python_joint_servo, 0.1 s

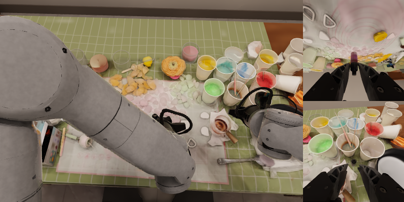R joints -130 28 99 -130 134 -7 -45, 403 -299 97, 58 -12 -81, -20 -98 1, 32. L joints 147 93 -140 -125 2 50 -59, 356 10 130, 65 14 -74, -20 98 0, 20. Camera 119 14 748, 44 1 -90, 3 -100 0
right.servo_j([-2.273, 0.490, 1.731, -2.263, 2.331, -0.117, -0.781])
right.gripper.move(0.032)
left.servo_j([2.567, 1.617, -2.438, -2.182, 0.042, 0.875, -1.035])
left.gripper.move(0.020)

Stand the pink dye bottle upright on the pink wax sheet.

right.gripper.move(0.033)
left.servo_j([2.607, 1.637, -2.407, -2.160, 0.055, 0.896, -1.016])
left.gripper.move(0.013)
